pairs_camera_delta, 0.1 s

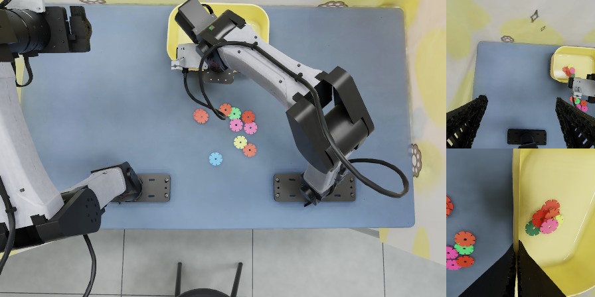R -9 -197 813, -1 -4 100, 4 -100 -4, 3. L -280 -206 576, 3 -36 93, 100 0 -3, 94. Camera 847, -1 -12 -99

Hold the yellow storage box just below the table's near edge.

R: position x=-1 y=+31 z=-37 rotation rx=+0.1 ry=-0.8 rz=+1.1 grip=-3
